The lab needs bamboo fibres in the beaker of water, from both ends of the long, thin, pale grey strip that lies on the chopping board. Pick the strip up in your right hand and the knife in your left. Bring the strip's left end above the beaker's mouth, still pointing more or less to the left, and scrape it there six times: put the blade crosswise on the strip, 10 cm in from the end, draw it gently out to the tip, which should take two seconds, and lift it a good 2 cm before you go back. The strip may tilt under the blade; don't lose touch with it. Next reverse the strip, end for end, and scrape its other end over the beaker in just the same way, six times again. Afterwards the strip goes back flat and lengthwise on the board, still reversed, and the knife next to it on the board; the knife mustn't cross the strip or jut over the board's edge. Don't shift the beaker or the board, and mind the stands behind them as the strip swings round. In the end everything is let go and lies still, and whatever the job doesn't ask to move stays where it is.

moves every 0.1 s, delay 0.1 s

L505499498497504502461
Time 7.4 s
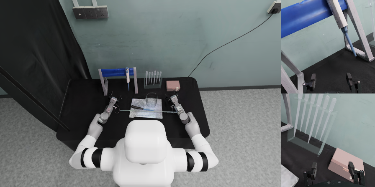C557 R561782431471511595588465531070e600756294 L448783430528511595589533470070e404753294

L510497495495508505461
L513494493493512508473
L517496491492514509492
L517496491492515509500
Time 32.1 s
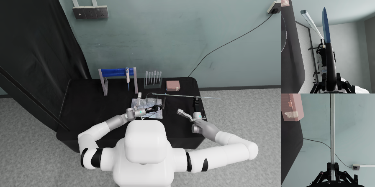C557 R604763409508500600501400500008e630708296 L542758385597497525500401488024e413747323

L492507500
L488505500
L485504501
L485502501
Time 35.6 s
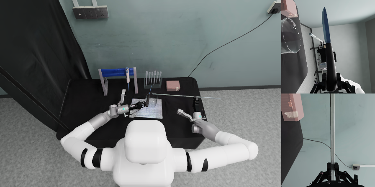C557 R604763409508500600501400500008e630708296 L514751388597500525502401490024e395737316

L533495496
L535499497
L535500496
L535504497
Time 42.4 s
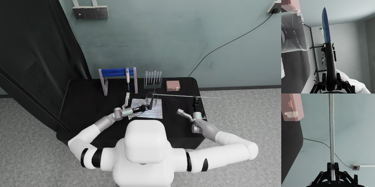C557 R604763409508500600501400500008e630708296 L518761387597499524501401489024e401744314

L486490502
L486477501
L485466501
L491476501
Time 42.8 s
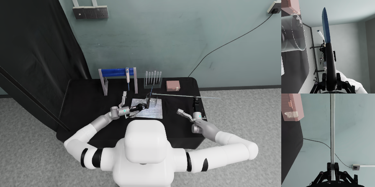C557 R604763409508500600501400500008e630708296 L513755387597499524502400490024e397741313

L497492501
hold
hold
L515498499
L530495498
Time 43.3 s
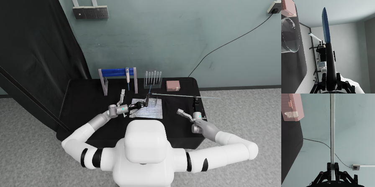C557 R604763409508500600501400500008e630708296 L512751388597499524502401489024e396740313

L533492496
L533495497
L535499498
L535500497
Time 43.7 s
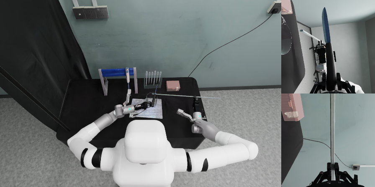C557 R604763409508500600501400500008e630708296 L524750386597499524502401489024e402743316

L534503497
L535507498
L531507498
L519512499
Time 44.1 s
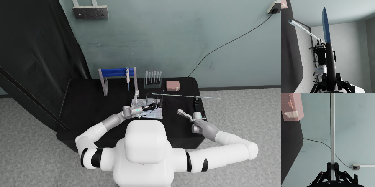C557 R604763409508500600501400500008e630708296 L538751385597499524502401489024e411748319

L509518500
L503521501
L502519500
L499514500e505505495
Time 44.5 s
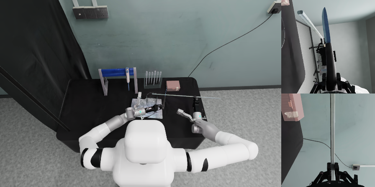C557 R604763409508500600501400500008e630708296 L541757385597499524501401489024e415750320

L498510500e503505495
L493505502
L488503502
L485503502
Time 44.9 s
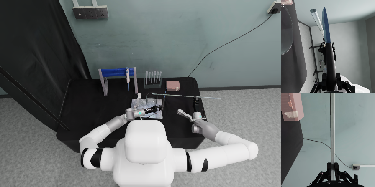C557 R604763409508500600501400500008e630708296 L540760385597498523501401489024e415750318

L485503501
L486503501
L486503502
L486503502
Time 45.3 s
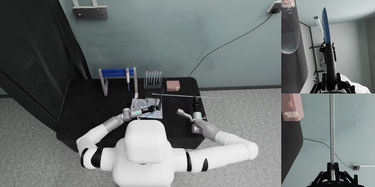C557 R604763409508500600501400500008e630708296 L534760385597498524501401489024e411749317

L485503501
L485503501
L485503501
L486503502
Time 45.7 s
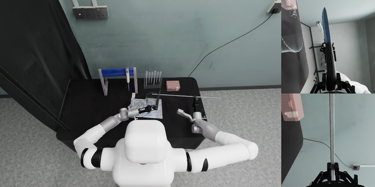C557 R604763409508500600501400500008e630708296 L529761386597498524501401489024e408748316

L486503502
L485503502
L485503501
L485503501
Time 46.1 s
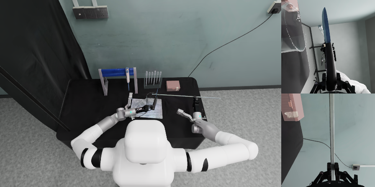C557 R604763409508500600501400500008e630708296 L524761386597498524501401489024e405746315

L486503501
L486502502
L486502501
L485496501
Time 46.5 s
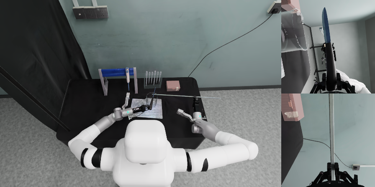C557 R604763409508500600501400500008e630708296 L518761387597498524501401489024e401745314

L485489501
L485476502
L485467502
L505473501
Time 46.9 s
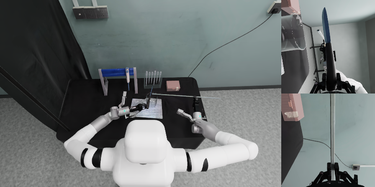C557 R604763409508500600501400500008e630708296 L513755387597499524502400490024e398742312

L526486499
L533492496e520514506
L534495497e522515506
L535498499
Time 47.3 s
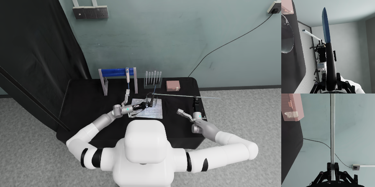C557 R604763409508500600501400500008e630708296 L521750386597500524502401489024e401744314

L534500498
L534504497
L535507498
L531507498
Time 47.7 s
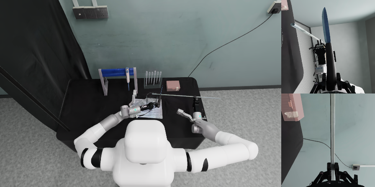C557 R604763409508500600501400500008e630708296 L534751385597499524502401489024e409748317

L519512499
L509518500
L504521501
L502519500
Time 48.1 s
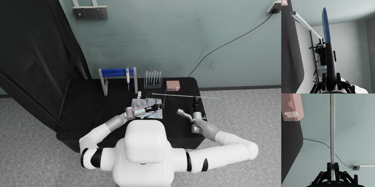C557 R604763409508500600501400500008e630708296 L541756385597499524501401489024e415751318

L499514500
L498511500
L493506500
L489504500
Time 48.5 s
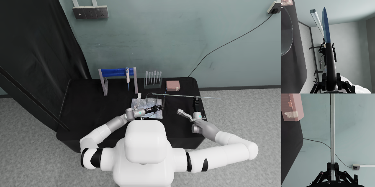C557 R604763409508500600501400500008e630708296 L541760385597498524501401489024e416751318

L486503501
L485503502
L485503502
L485503501
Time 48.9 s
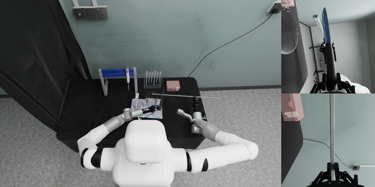C557 R604763409508500600501400500008e630708296 L536760385597498524501401489024e413750317

L486503501
L486503501
L486503502
L485503502e494500493
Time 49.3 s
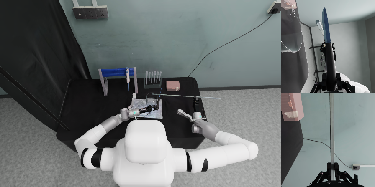C557 R604763409508500600501400500008e630708296 L530761385597498524501401489024e409749316

L485503501e494500493
L485503501
L486503501
L486503502
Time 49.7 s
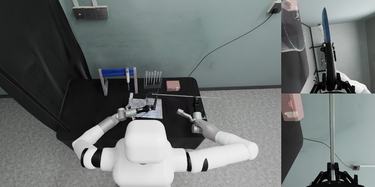C557 R604763409508500600501400500008e630708296 L525761386597498524501401489024e406748314

L486503502
L485503502
L485503501
L485503501
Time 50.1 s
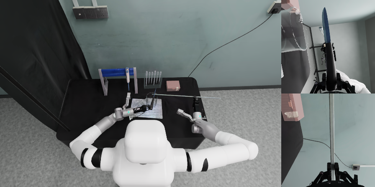C557 R604763409508500600501400500008e630708296 L520761386597499524501401489024e403747313

L486496501
L485489502
L485477502
L485466502
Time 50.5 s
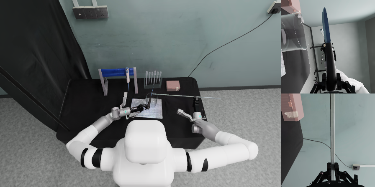C557 R604763409508500600501400500008e630708296 L514758387597499524502401490024e399744311

L491476501
L496491501
hold
hold
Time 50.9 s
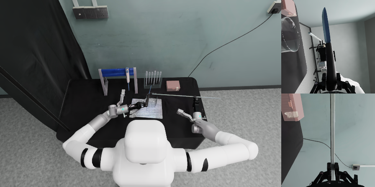C557 R604763409508500600501400500008e630707295 L511751387597499524501401489024e396741311

R500483500501500508505
R500467500501500516500
R500457500502500518500
R499456500502500518500
R499473500502500525500
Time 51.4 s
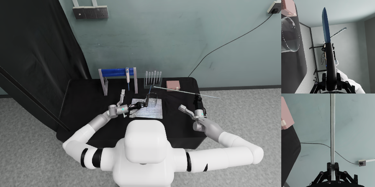C557 R604751409509500600522403498008e631703290 L511751387597499524502401489024e396741311

R499489501503500532500
R500499500503500538500
R500500500503499541500
R501501500502499545500
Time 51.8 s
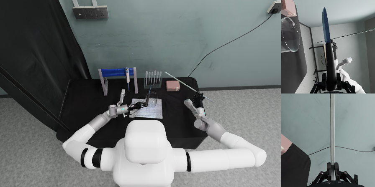C557 R604746409509499600567426493008e632701287 L511751387597499524502401489024e396741311

R501501499502500548500
R501500499503500549500
R498501499503499551500
R498501500503499550500
